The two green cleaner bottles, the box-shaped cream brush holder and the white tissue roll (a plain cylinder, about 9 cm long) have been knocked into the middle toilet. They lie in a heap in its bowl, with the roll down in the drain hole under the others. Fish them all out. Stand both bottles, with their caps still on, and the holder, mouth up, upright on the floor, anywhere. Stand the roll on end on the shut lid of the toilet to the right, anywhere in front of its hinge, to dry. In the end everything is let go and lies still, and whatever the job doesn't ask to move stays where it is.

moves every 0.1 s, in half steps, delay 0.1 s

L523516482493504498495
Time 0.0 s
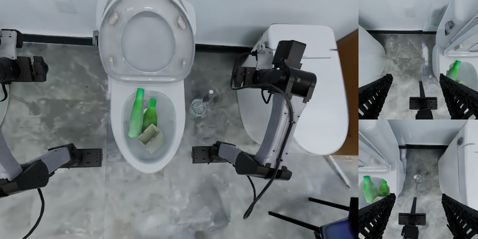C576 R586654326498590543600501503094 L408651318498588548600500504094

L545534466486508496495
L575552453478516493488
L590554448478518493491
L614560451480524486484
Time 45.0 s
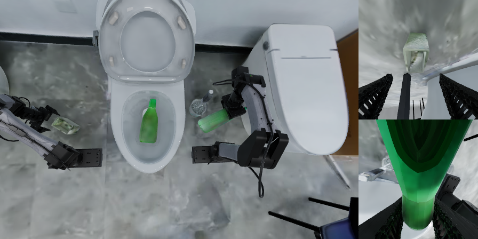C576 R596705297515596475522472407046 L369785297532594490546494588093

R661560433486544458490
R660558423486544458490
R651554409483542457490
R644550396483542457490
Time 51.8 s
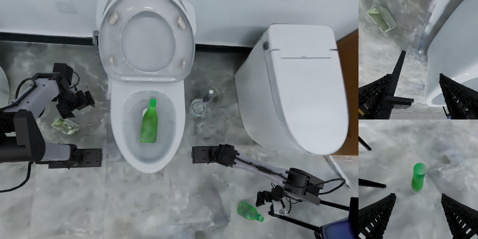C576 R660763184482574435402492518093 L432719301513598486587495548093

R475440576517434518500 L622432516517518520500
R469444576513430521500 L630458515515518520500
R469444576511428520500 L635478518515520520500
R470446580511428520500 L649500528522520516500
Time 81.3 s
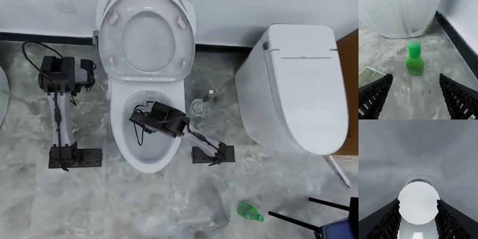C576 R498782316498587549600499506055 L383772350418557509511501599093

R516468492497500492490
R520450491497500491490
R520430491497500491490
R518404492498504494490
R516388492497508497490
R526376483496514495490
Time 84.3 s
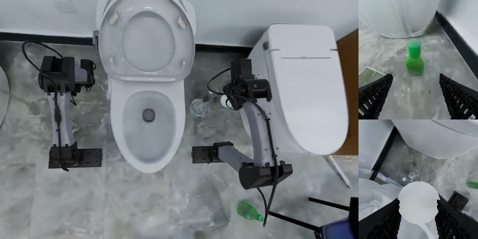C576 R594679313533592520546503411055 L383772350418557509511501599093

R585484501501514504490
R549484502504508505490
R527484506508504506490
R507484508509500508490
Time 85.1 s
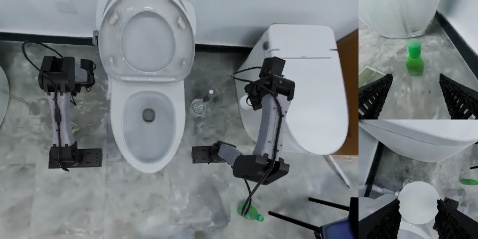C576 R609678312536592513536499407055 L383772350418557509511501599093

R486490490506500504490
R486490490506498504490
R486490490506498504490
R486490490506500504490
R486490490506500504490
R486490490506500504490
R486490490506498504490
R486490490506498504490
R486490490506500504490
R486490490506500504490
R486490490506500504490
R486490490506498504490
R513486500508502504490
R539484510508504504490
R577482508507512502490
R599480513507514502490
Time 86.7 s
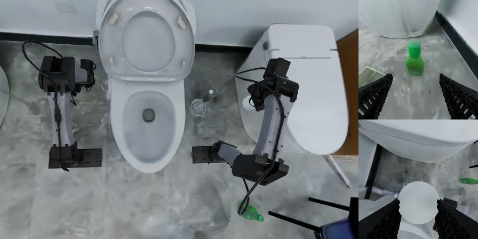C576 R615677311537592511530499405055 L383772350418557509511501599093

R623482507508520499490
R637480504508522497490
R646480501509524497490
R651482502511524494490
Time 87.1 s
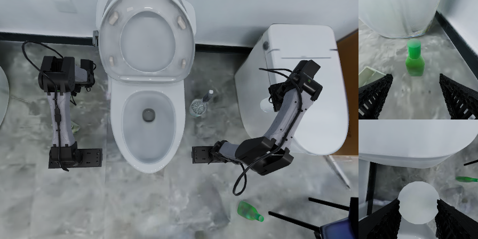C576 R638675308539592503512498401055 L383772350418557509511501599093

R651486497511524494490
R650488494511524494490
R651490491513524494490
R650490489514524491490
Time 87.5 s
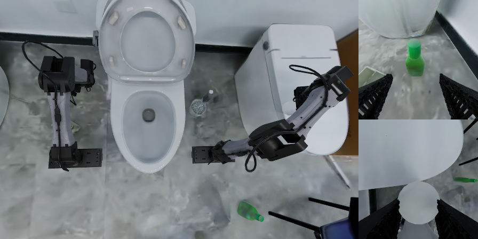C576 R664675304541591496494499400055 L383772350418557509511501599093

R640500489515522489490
R630508492517520488490
R607520498515518489490
R592524503517514488490
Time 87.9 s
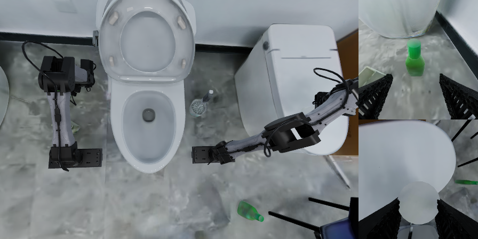C576 R685677298544589493480502402055 L383772350418557509511501599093

R556536509514508491490
R530542509513506496490
R510530511511504496490
R497520510511502496490
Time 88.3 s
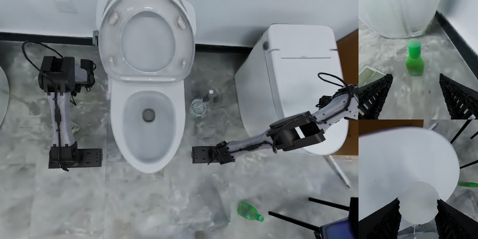C576 R691684297545589492477503403055 L383772350418557509511501599093

R497506510513502496490
R497498510513502496490
R498488511509500495490
R493494511506498498490
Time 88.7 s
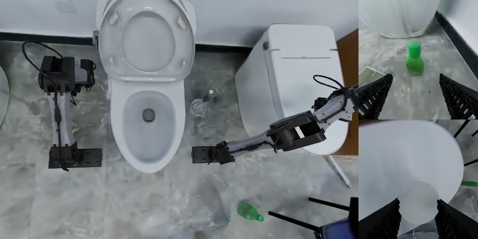C576 R691687297545589492477503403055 L383772350418557509511501599093

R493494511
R492494509
R492492509
R492494509
R492492509
R492494509
R492492509
R492494509
R492494509
R492492509
R492492509
R492492509
R492494509
R500494506506498498524
R508496504506498500524
R503498503505498503537
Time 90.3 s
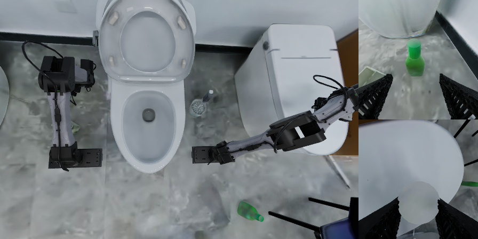C576 R691687297545589492477503403077 L383772350418557509511501599093

R496500501504498505517
R494500502504498505509
R492502503504496505500
R479476505503498503500
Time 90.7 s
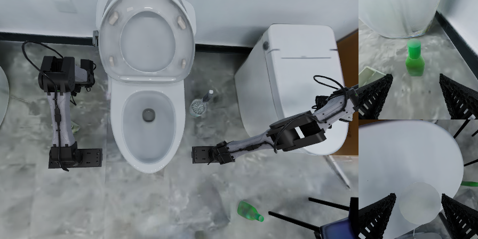C576 R691687297545589492476503403093 L383772350418557509511501599093

R464450506504500501500
R454432503503502501500
R453414497500504500500
R451398500
R449398498
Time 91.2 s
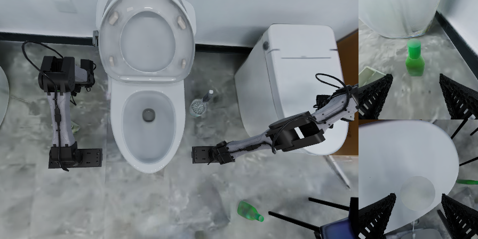C576 R688680297544589492476503403093 L383772350418557509511501599093

R455420498499502503500
R463442498496502508500
R472458499496504506500
R479474501497504505500
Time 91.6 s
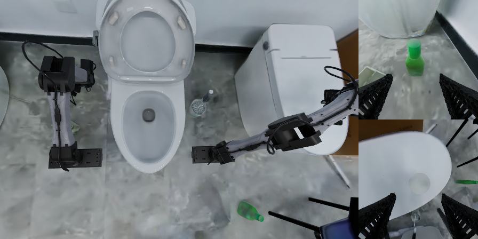C576 R685667298547588494477505403093 L383772350418557509511501599093

R484500501494504508500
R488510502495502510500
R492506503498502507500
R494500502503500501500
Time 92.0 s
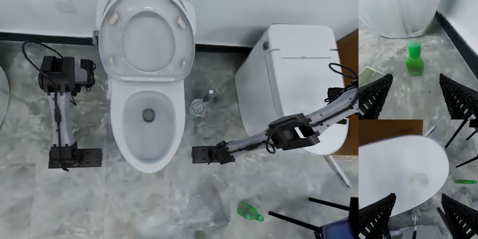C576 R684665298546588493477504403093 L383772350418557509511501599093

R494500502
R494500502
R492498503
R493498504
R493498504
R493498504
R492498503
R492498503
R494498502
R495494504
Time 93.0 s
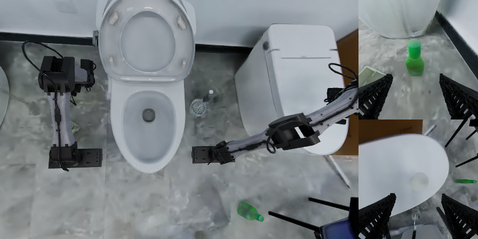C576 R684666298545589492477504403093 L383772350418557509511501599093

R495494504
R495494504
R494494502
R494494502
R495494504
R495494504
R495494504
R495494504
R494494502
R495494504
R497492503
R497490503
R497490503
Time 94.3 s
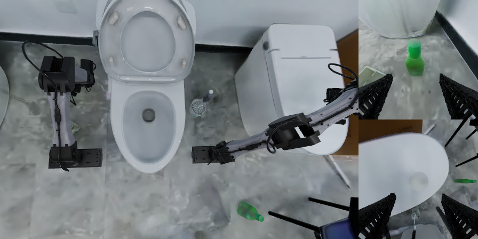C576 R684666298545589492477503403093 L383772350418557509511501599093

done
